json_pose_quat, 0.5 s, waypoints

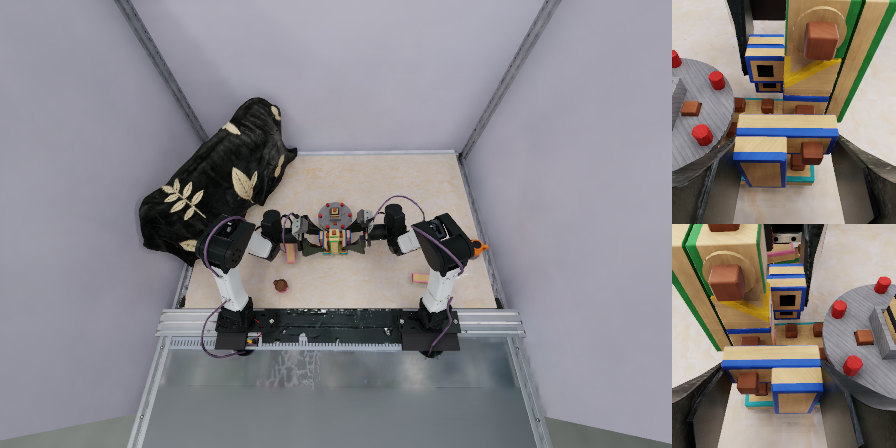R 278 -36 81, 0 99 -13, 100 0 -4, 63. L 274 49 76, 2 -100 -8, -100 -2 4, 63. Camera -150 -21 979, 48 2 -88, 1 -100 -2
{"right": {"position": [0.278, -0.036, 0.081], "rotation": [0.475, -0.541, -0.523, -0.456], "gripper": 0.063}, "left": {"position": [0.274, 0.049, 0.076], "rotation": [0.483, 0.534, -0.505, 0.475], "gripper": 0.063}}

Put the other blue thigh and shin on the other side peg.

{"right": {"position": [0.278, -0.025, 0.098], "rotation": [0.471, -0.504, -0.545, -0.477], "gripper": 0.022}, "left": {"position": [0.288, 0.044, 0.090], "rotation": [0.455, 0.517, -0.515, 0.511], "gripper": 0.022}}
